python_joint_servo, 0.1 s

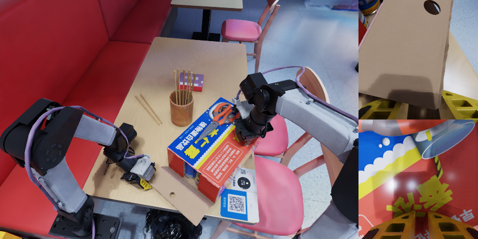R joints 26 98 83 -62 0 -1, 321 -150 151, 19 10 -98, 45 -89 0, 12. L joints -12 97 35 -34 49 100, 169 147 24, -22 -72 -65, -95 31 -2, 28. Camera -122 -4 725, 64 11 -76, 16 -99 0
right.servo_j([0.460, 1.713, 1.443, -1.090, -0.002, -0.010])
right.gripper.move(0.012)
left.servo_j([-0.206, 1.692, 0.603, -0.594, 0.855, 1.742])
left.gripper.move(0.028)

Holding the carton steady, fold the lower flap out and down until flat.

right.servo_j([0.464, 1.742, 1.417, -1.059, -0.009, -0.007])
left.servo_j([-0.221, 1.717, 0.640, -0.665, 0.818, 1.696])
left.gripper.move(0.026)
